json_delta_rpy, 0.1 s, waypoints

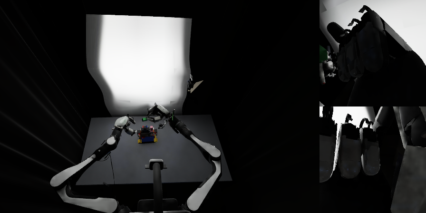R 530 42 345, -32 94 7, -92 -30 -25, 10, tips 31 92 72, 33 56 77, 25 75 10, 40 75 -2, 55 74 -17. L 495 143 263, 22 -92 -32, 98 20 10, 47, tips 33 -110 72, 34 -36 75, 16 -73 11, 30 -72 -4, 44 -72 -18. Camera -43 -9 1192, 62 -3 -79, -2 -100 3

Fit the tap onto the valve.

{"right": {"position": {"x": -13.4, "y": 25.7, "z": 0.9}, "rotation": {"roll": 8.1, "pitch": 4.9, "yaw": 1.0}, "grip": 0.00, "thumb": {"thumb_x": 0.0, "thumb_y": 0.1, "thumb_z": 0.0}, "index": {"index_x": 0.0, "index_y": -0.1, "index_z": 0.0}, "middle": {"middle_x": 0.0, "middle_y": 0.0, "middle_z": 0.1}}, "left": {"position": {"x": 0.9, "y": -0.1, "z": 0.5}, "rotation": {"roll": -0.2, "pitch": -0.1, "yaw": 0.0}, "grip": 0.46, "thumb": {"thumb_x": -0.1, "thumb_y": -0.6, "thumb_z": 0.1}, "index": {"index_x": 0.0, "index_y": 0.5, "index_z": 0.1}, "ring": {"ring_x": 0.1, "ring_y": 0.0, "ring_z": 0.1}}}
